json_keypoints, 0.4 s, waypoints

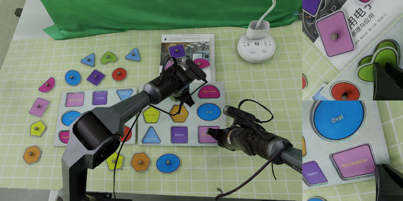R 225 -131 23, 24 16 -96, -30 -93 -23, 5. L 382 19 62, 30 3 -95, -70 -67 -24, 12. Camera 1 -5 837, 41 13 -90, 6 -99 -12
{"right": {"points": [196.8, -150.4, 137.5, 229.0, -119.6, 25.4, 221.6, -142.6, 19.7]}, "left": {"points": [346.5, 16.2, 176.9, 371.1, 8.7, 58.6, 393.4, 30.1, 66.1]}}

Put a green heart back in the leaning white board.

{"right": {"points": [196.3, -152.5, 130.3, 226.3, -123.2, 17.2, 218.8, -145.7, 12.0]}, "left": {"points": [346.8, 12.9, 184.8, 376.3, 5.5, 67.9, 395.3, 23.9, 74.7]}}
